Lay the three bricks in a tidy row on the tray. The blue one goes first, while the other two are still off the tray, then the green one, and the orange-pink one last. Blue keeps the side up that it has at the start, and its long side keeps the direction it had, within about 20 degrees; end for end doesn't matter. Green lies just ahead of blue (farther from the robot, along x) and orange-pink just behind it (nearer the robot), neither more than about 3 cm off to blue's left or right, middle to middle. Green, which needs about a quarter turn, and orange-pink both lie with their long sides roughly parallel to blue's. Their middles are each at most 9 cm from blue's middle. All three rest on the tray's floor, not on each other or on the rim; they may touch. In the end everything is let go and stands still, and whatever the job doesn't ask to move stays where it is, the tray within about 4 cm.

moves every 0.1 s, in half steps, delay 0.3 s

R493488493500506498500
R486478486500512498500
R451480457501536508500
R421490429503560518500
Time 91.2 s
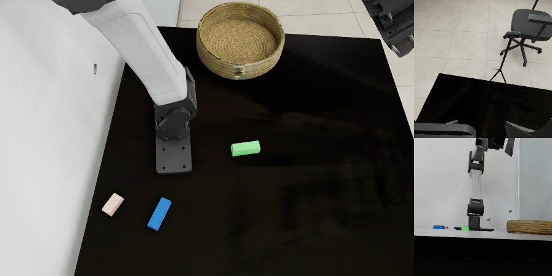C563 R574575334574566508510500401073

R389528405505584532500
R377560391508598541500
R371578390512604541489
R367588396516606540489
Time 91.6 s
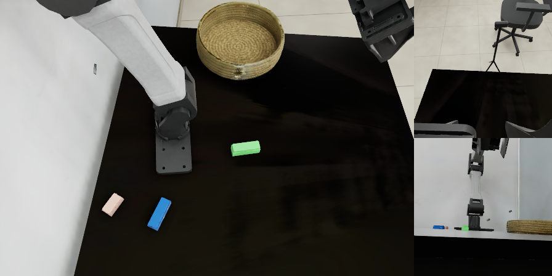C563 R564574328569573496494501400073

R359594408524604537490
R357594418527602532495
R353594433532598528490
R351594447538594525495
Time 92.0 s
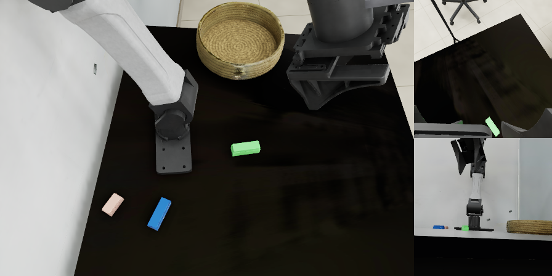C563 R540584307538587469437500422058

R353596463547590519494
R356600473555586514500
R366598485557578506500
R378596494556572498500
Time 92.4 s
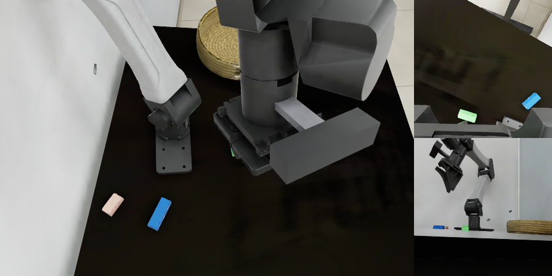C563 R518595294510594467406498467046

R404588496543556490500
R423580497532544487500
R456568504523524489500
R477560511517512489500
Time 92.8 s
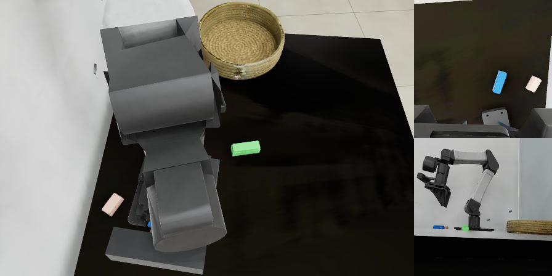C563 R491609285495600492403497525046

R497542521515502492500
R506530527515500492500
R508524527513498494500
R508524527513498494500
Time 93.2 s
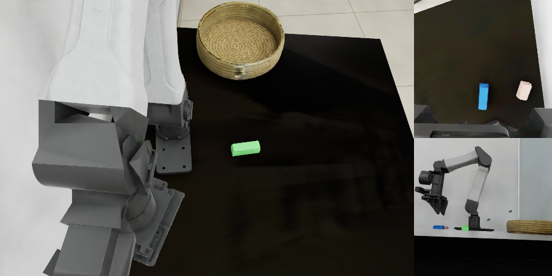C563 R484616282497600496407499537046

R508524527513498494500
R506522525513500494500
R505516519510500497500
R504510512506500497500
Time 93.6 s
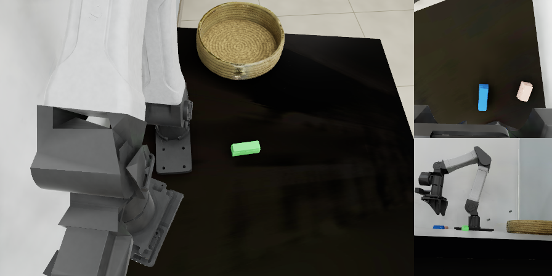C563 R485617283498600497407499537046

R503504506
hold
hold
hold
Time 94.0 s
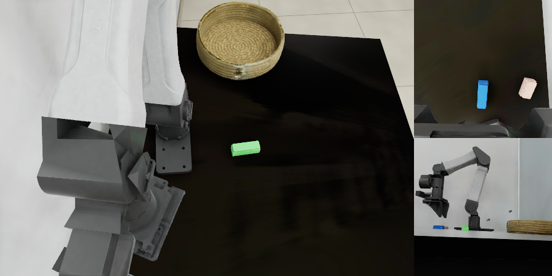C563 R485619285500600501407499537046

hold
R494518489500506500500
R491536477500510500500
R491554477502512500500
R496560486502510500500
R499552496502508500500
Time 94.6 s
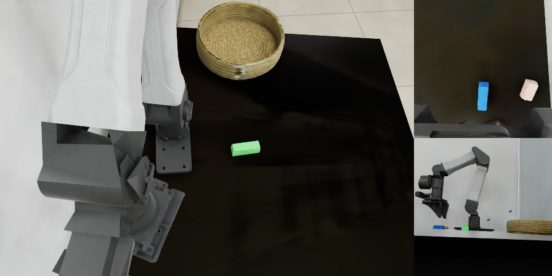C563 R485622283500600500407500538046

R500540502502506500500
R500522502
R502512500
R502504498
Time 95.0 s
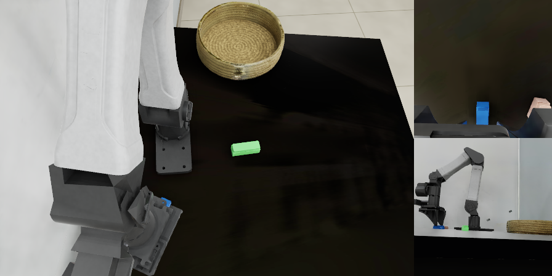C563 R484630281500600501408500540046

R501502496
hold
hold
hold
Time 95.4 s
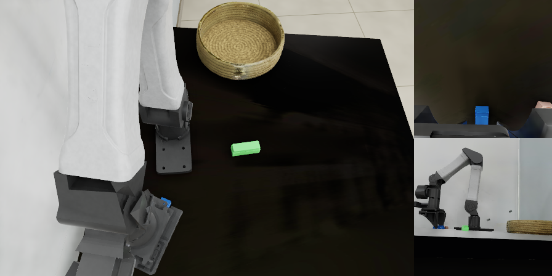C563 R484632282500600502409500540046

hold
hold
hold
hold
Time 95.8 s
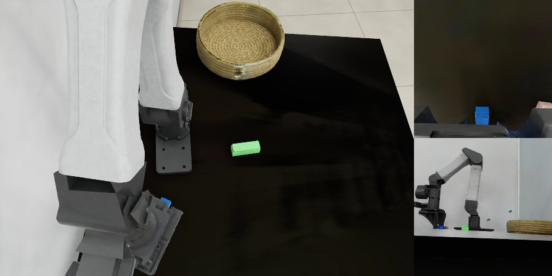C563 R484633281500600501409500542046

R500500500500500500460
R500500500500500500460
R500500500500500500469
R500500500500500502484
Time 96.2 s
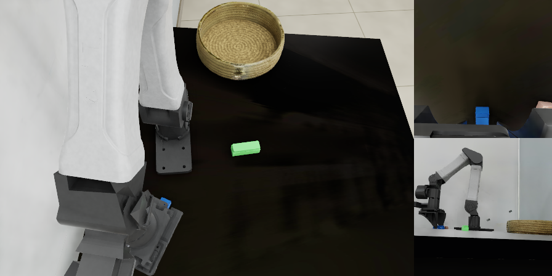C563 R484633281500600501409500542039

R500500500500500502485
R498500500500500502485
R495472481492500503490
R494446462484498504490
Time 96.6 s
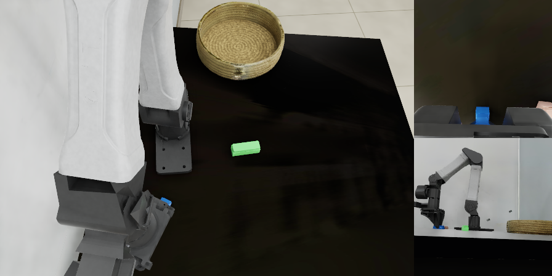C563 R484633281500600501410500543015

R519404475482480503490
R545372491480462503490
R586378520480430501490
R612398534482410499490
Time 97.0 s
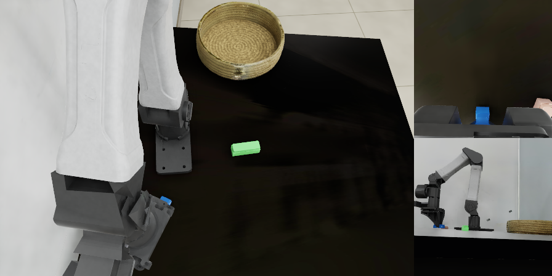C563 R485630281500600502409499542015

R622434549486398498490
R623460553488396498490
R613474568492396497490
R605478582493396495490
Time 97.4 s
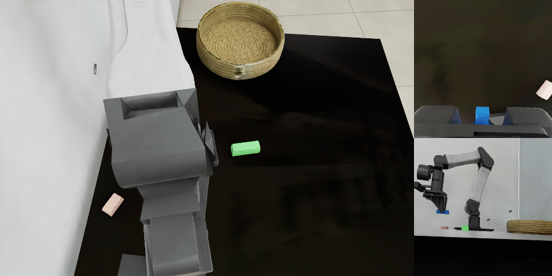C563 R502612289501600498400501496015

R589478596493396495490
R579480608493396493490
R558480619495396493490
R541480625497396492490
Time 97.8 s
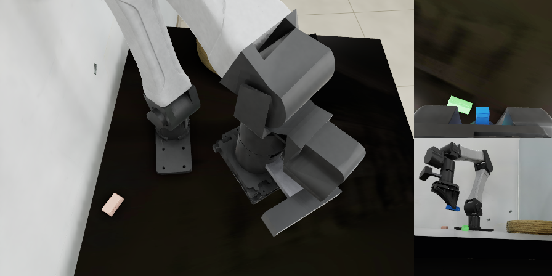C563 R520612305502600499421501438015

R523484630497396494490
R510486636499396496490
R503488643499396496490
R502486649499396496490
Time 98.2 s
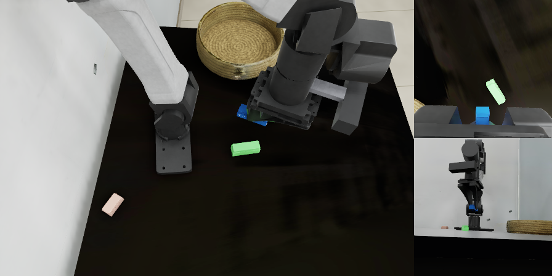C563 R526611327503600500473501404015

R502486653501396494490
R505486657503396492490
R500488654505398493490
R500492652505398493490
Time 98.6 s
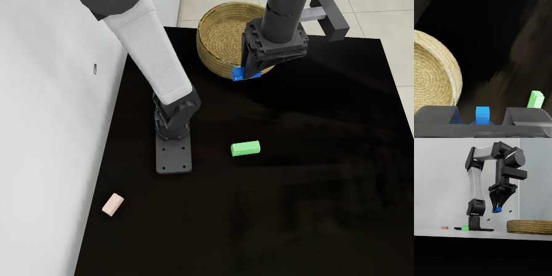C563 R524612349500600500526500404015

R500504621503412495490
R496516596500424498490
R497522551498448500490
R498524529498464500490
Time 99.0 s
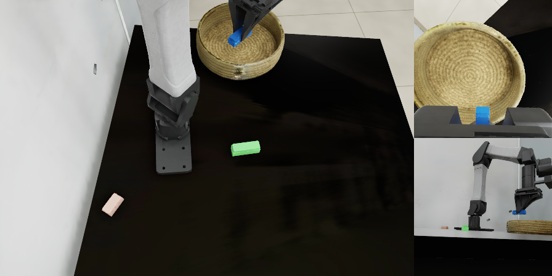C563 R523613374500600500573500432015

R502510514502480498490
R503502508502486498490
R501498504500490498490
R500498502500492500490
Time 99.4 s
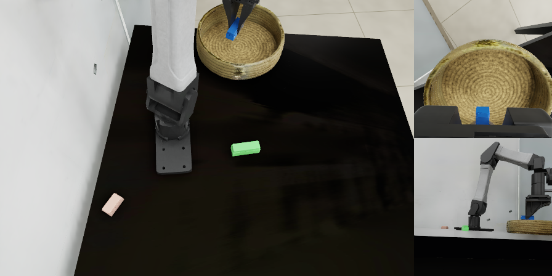C563 R521618381499600498588500453015

R500498502500494500490
R500498502500494500490
hold
hold
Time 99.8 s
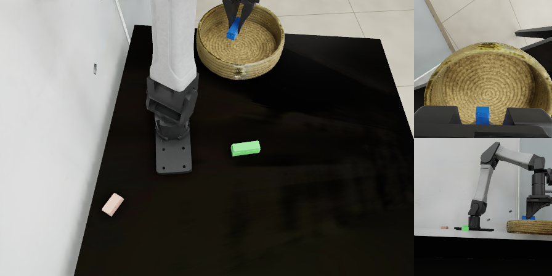C563 R522618382499600499589500455015

hold
hold
hold
R503520493498500500490
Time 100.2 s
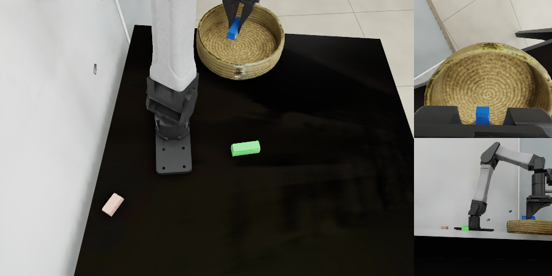C563 R522618382499600499590500457015

R506542483496500501490
R503562477
R498570472492502503490
R501558480494502503490
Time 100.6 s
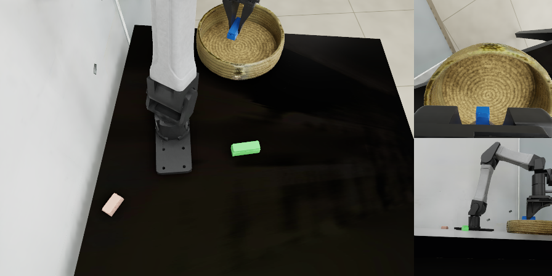C563 R522620383500600500591500458015

R504542487
R507524493498502500490
R507514495500502500490
R505508491
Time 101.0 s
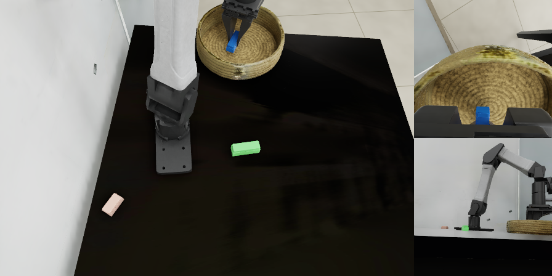C563 R522628382499600498591500459015

R504508489
R504506487
R502506488
R502506488
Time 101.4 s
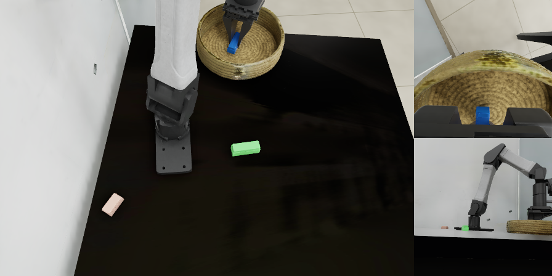C563 R522630383499600499591500459015

R502506488
R503506490
R501504494
hold
hold
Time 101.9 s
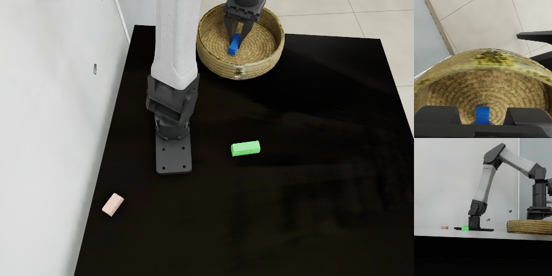C563 R523630382499600499591500459015

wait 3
R500500500500502500523
R500500498500502500523
R500500500500500500520
hold
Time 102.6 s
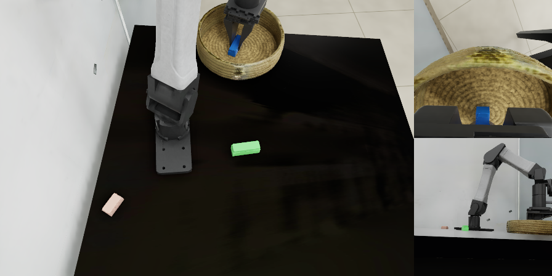C563 R523631381499600498591500458017

hold
hold
hold
hold
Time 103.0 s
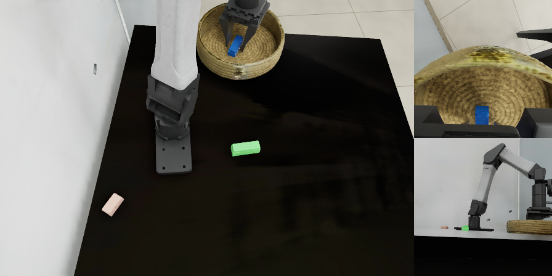C563 R523631381499600498591500458038

R509472517507500495500
R519444532515500490500
R519408521515504490500
R520376509517508489500
R515386451513524492500
R512412403507540495500
R510448363502554498500
R504478346500560500500
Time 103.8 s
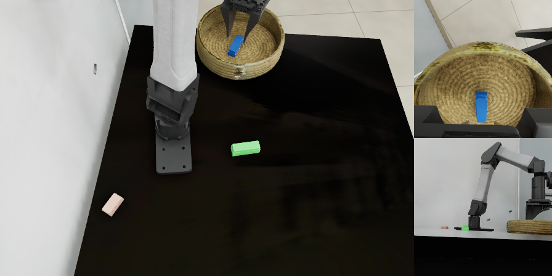C563 R524618379500600500589500455038

R501494344500560500505
R497500345500560498505
R492504350500556498507
R488510350500552498500
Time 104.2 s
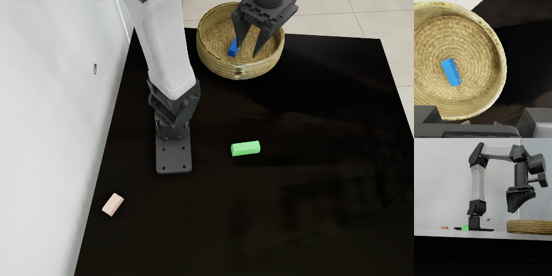C563 R527612354500600500567500426039

R484512361500548498500
R481516371500542498500
R474518405500530498500
R469520430500520498500
